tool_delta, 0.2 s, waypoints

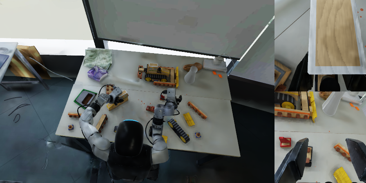R 249 935 518, 42 48 77, 90 -36 -26, 53. L -111 1055 564, 60 70 39, 56 -2 -83, 31. Camera 1107, 0 86 51, 100 0 0

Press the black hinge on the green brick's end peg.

R481494505505495506501 L500500500500500500469
